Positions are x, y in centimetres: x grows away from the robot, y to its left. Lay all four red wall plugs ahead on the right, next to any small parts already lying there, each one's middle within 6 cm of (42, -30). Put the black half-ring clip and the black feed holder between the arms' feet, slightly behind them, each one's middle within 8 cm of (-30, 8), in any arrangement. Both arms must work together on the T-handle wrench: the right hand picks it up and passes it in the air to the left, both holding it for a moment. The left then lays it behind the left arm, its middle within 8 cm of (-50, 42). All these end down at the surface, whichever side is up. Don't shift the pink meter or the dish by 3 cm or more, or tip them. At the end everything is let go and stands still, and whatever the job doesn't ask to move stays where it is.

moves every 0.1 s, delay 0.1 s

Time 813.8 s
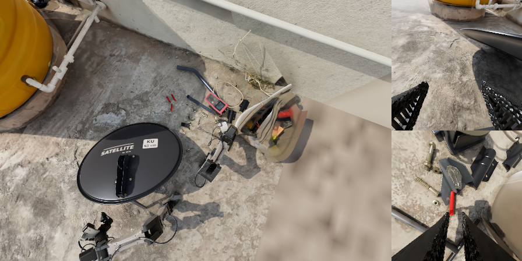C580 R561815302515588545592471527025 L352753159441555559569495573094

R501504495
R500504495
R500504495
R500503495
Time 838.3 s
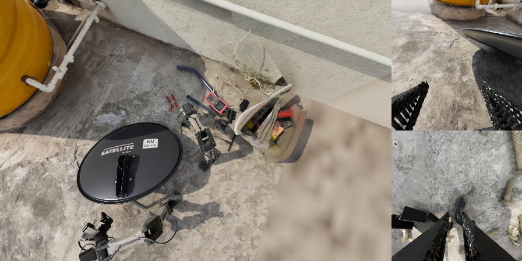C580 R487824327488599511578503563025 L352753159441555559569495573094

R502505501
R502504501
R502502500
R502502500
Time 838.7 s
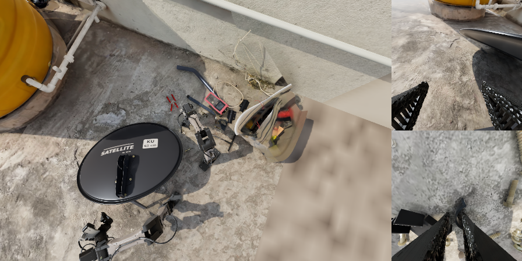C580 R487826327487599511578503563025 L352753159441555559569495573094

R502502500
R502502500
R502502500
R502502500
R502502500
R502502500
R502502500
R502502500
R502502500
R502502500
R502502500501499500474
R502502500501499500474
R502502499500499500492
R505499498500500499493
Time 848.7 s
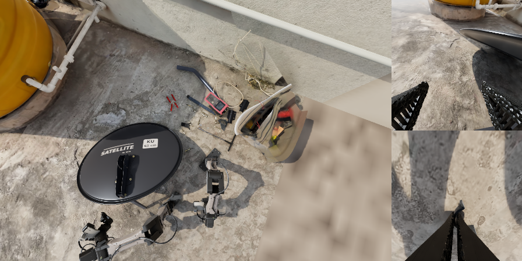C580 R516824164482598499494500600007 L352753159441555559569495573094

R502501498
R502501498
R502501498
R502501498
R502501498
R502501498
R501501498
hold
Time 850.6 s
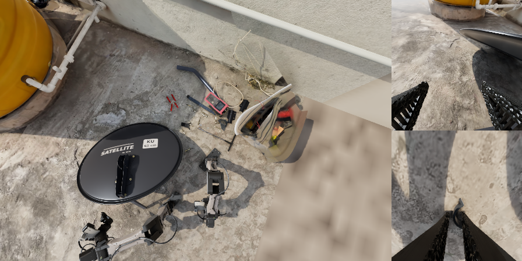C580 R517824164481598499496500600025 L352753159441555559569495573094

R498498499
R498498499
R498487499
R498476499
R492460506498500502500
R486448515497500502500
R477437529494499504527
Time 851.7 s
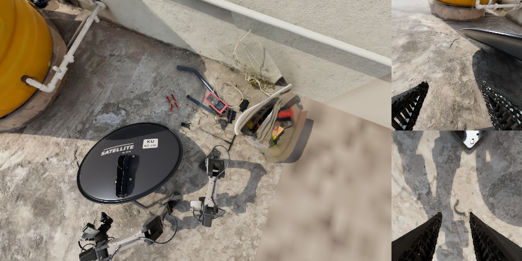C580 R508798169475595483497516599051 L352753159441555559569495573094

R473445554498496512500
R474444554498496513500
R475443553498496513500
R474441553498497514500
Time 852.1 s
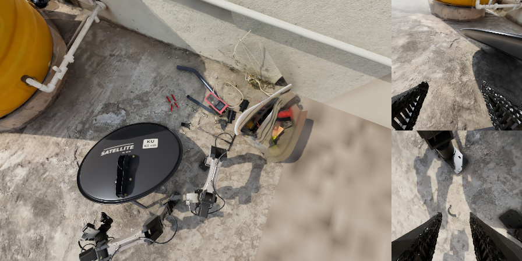C580 R499781182465591477495523597051 L352753159441555559569495573094

R475442555498498515500
R475445558500499515500
R476448560501499515500
R480457556503499513500
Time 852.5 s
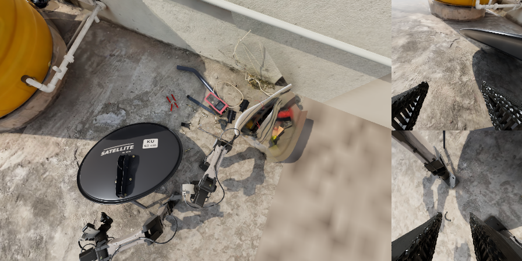C580 R490763198453584474495527596051 L352753159441555559569495573094

R486466549504498512500
R490473542504497510500
R492477540503497508500
R493477539502498508500
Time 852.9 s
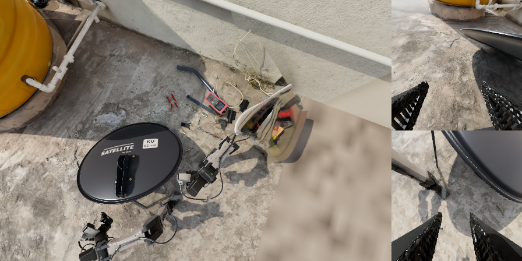C580 R482754214442579480499523597051 L352753159441555559569495573094

R495478537502497508500
R497481536503496507500
R497484536504495506500
R497486534505495506500
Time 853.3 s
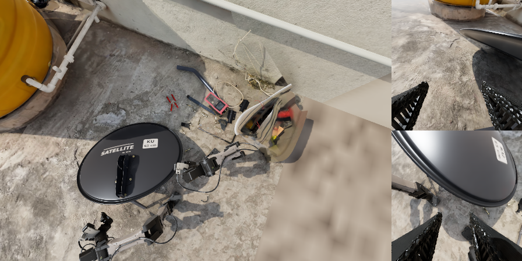C580 R477749230438577490508519598051 L352753159441555559569495573094

R498491531505493505500
R499494529505492504500
R498496529505493503500
R499500527505492502500
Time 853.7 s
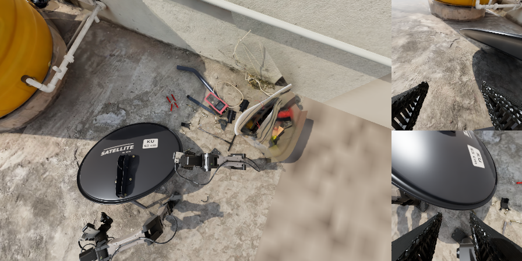C580 R476749246437578500517513598051 L352753159441555559569495573094

R498504527505492501500
R497508527505492499500
R497513527504492498500
R498517527503492497500
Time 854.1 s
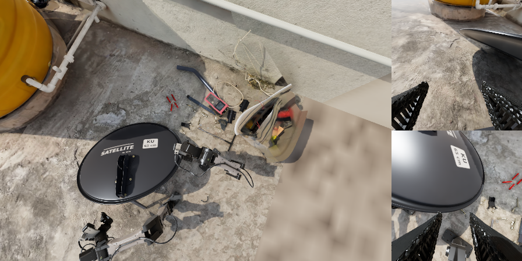C580 R476751259441580507521507597051 L352753159441555559569495573094

R498518528503493497500
R497519528503493498500
R496520528503493499500
R494521530503494499500
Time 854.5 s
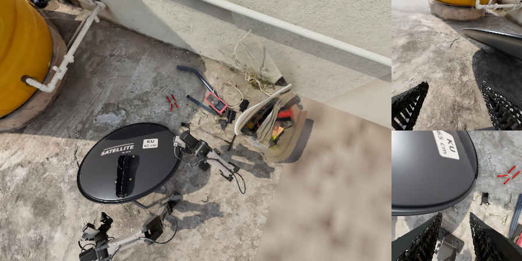C580 R478760271450586508523504597051 L352753159441555559569495573094

R493520531503494500500
R492521532503494500500
R492523532503494500500
R491524532503494500500
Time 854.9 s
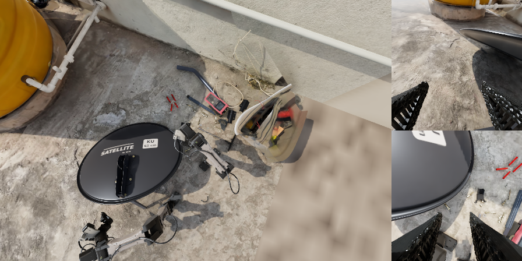C580 R479769281458590508524503597051 L352753159441555559569495573094

R491525532503495499500
R492526533503495498500
R493528533503496497500
R494530534503496497500
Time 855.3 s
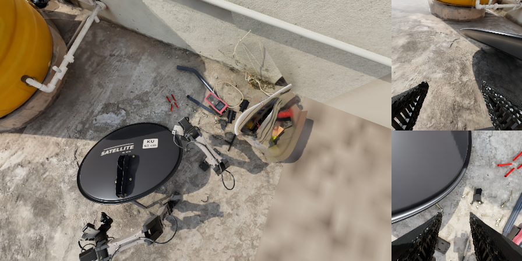C580 R477779290464593505522503598051 L352753159441555559569495573094

R495530534503496496500
R497531534502496496500
R498531534502496496500
R499531534502497496500
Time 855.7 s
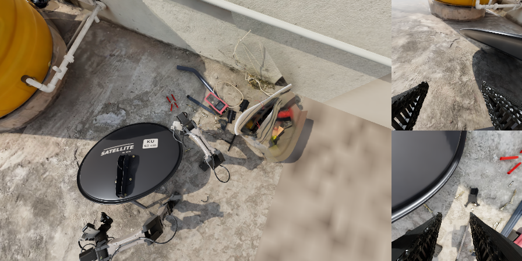C580 R477790299472596502521503598051 L352753159441555559569495573094

R500532533501497496500
R500532533501497497500
R500529532501496497500
R499517526503496500500
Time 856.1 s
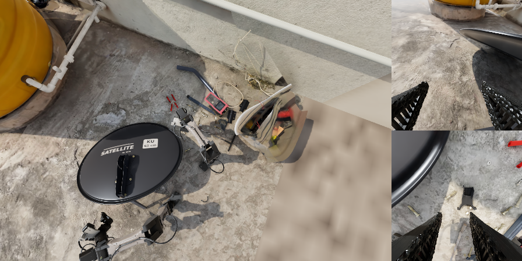C580 R478803307481598498520506598051 L352753159441555559569495573094

R497512520504497502500
R496509516504497503500
R497513513503498503500
R499516510502498502500
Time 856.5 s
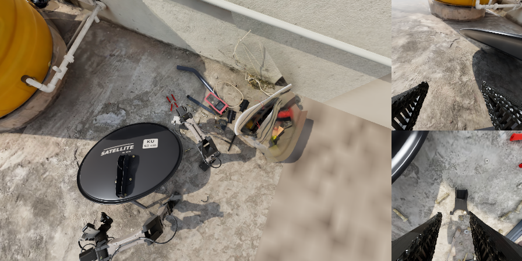C580 R478808312483599499519504598051 L352753159441555559569495573094

R500515507501498502500
R501513505
R501509504
R501509503
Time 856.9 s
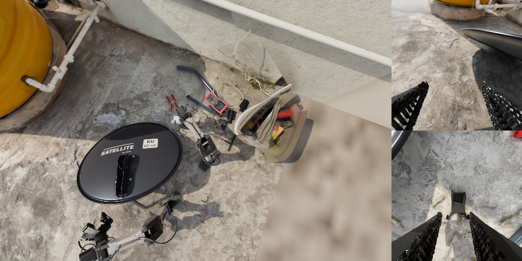C580 R477812314483599500518503598051 L352753159441555559569495573094

R501509502
R502512501
R502512501
R501509501
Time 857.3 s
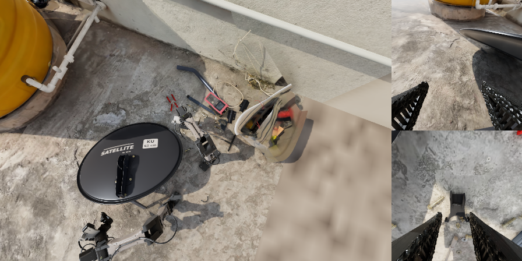C580 R477815314483599500518503598051 L352753159441555559569495573094

R501505501
R501503501
R502503500
R502503500
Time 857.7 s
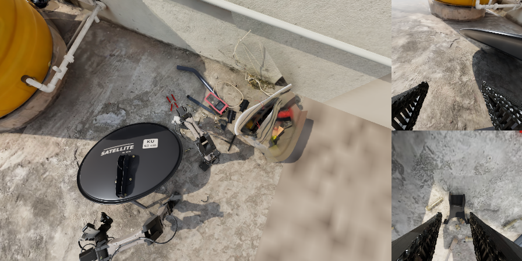C580 R477816314483599500518503598051 L352753159441555559569495573094

R502503500
R502503500
R502503500
R502503500
R502503500
R502503499
R502503499
R501502499
hold
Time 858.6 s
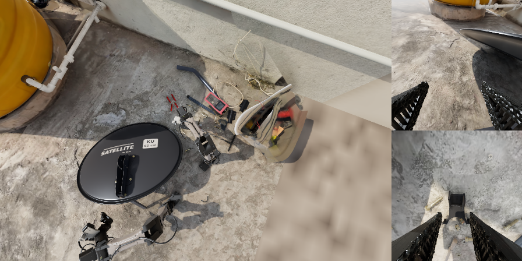C580 R478816314483599500518503598051 L352753159441555559569495573094

hold
R500508501
R500513501
R500514501
R499513501
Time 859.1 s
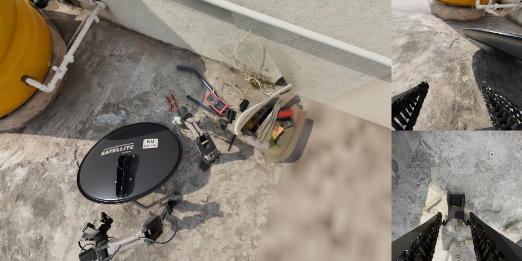C580 R478819315483599500518503598051 L352753159441555559569495573094

R498510501
R497510501
R497510500
R497508500
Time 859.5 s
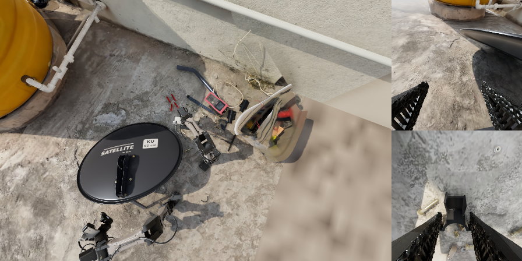C580 R479822315484599500518503598051 L352753159441555559569495573094

R498508500
R498509500
R498507499
R498505499
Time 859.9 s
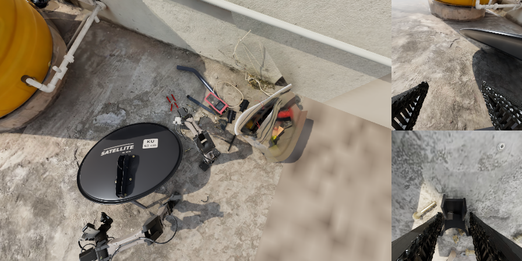C580 R478824315483599500518503598051 L352753159441555559569495573094

R498502499
R498501499
R498501498
R498501498
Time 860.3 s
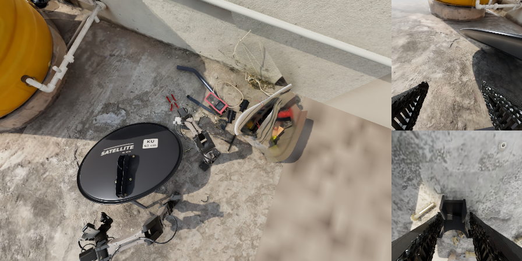C580 R478825315483599501518502598051 L352753159441555559569495573094

R499501498
R498501498
R499501498
R499501498
R498501498
R498501498
R498501498
R499501498499500502460
R498501498499500502460
R499501498499500502468
R498500499499500502469
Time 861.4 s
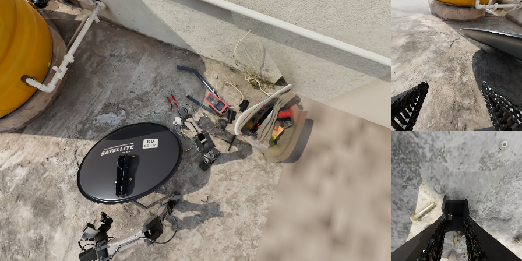C580 R478825315483599501517502598031 L352753159441555559569495573094

R498500498499500502469
R498500498499500502469
R498500498
R498500498
R498500499
R498500499
R498500498
R498500499
R498500498
R498500498
R498500498
R498500498
R498500498
R498500498
R498500499
R499500499
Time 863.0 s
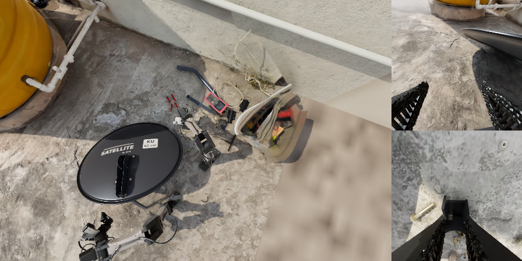C580 R478825315483598500518503598031 L352753159441555559569495573094

R499500499
R499489499
R499478498
R499461493501500503490
R501443487502500505490
R503427480504501509490
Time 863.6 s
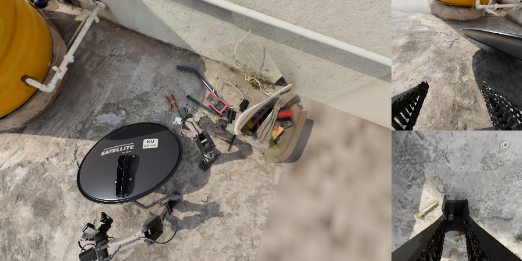C580 R478822314481598499518504598031 L352753159441555559569495573094

R505421474505501511490
R508424468504502511490
R512430463502503511490
R513434460500503511490
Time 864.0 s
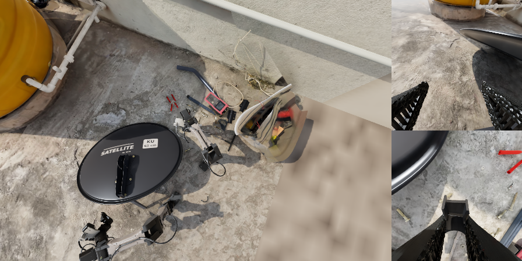C580 R479801308469595507517498599031 L352753159441555559569495573094

R512435458499503511490
R508436454499502512490
R504436452500502512490
R501439446500501512490
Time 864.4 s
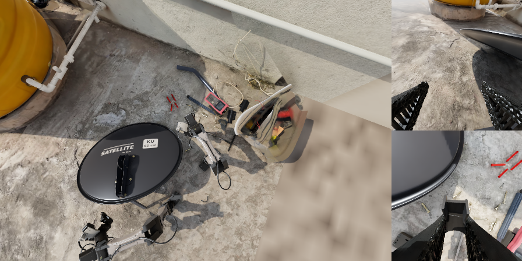C580 R482783297458590509519498598031 L352753159441555559569495573094

R499442442499500512490
R498448437498499512490
R500452435497499512490
R502460440496499510490
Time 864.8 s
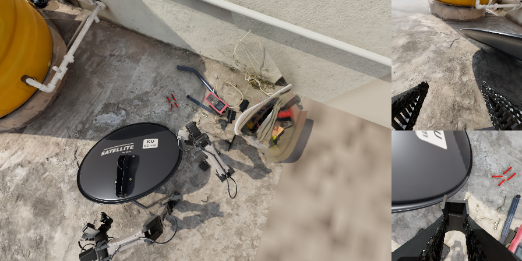C580 R481768280447584509516499599031 L352753159441555559569495573094

R504466447496499510490
R506471453496500509490
R508474454496500509490
R509473455496500509490
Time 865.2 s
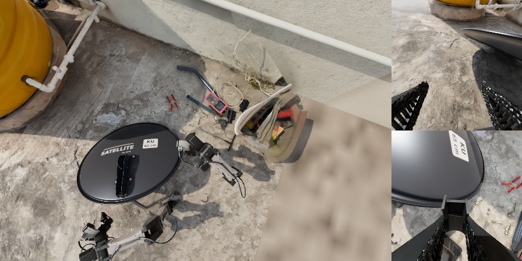C580 R480760263439579502508504600031 L352753159441555559569495573094

R513475458495500509490
R516477462495501508490
R518480465494502507490
R519485465493501505490
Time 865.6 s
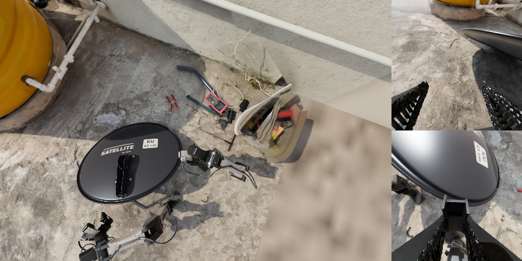C580 R482755246434574490497511599031 L352753159441555559569495573094

R518490468493503503490
R517493472493504502490
R512502479494508499490
R505510486496513496490
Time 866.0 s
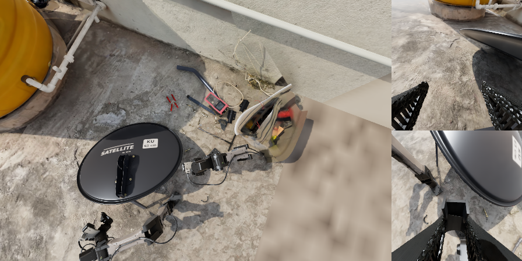C580 R490754227439574472479519596031 L352753159441555559569495573094

R501515487497514495490
R498519486499513495490
R496522485501512494490
R496522483501510495490
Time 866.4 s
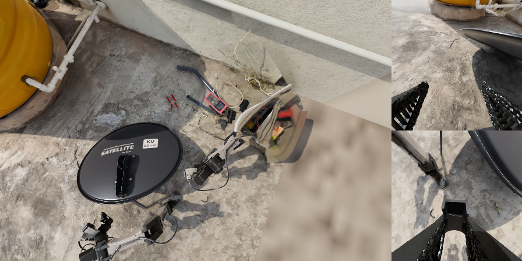C580 R494762219449581470480523595031 L352753159441555559569495573094

R496520480501509496490
R498520477500508497490
R498520475499507498490
R499521475500507498490
